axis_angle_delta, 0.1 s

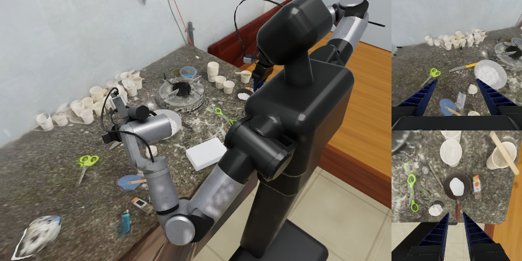R 278 -305 94, 18 7 -98, 0 -100 -7, 36. L 438 325 210, 78 -20 -59, -25 -97 0, 103. Camera -182 639 904, 45 -50 -74, -74 -67 0

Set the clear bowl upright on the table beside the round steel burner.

right position: 2.4 0.5 2.8; rotation: 0.23 -0.97 0.10 0.4; gripper: 4.0
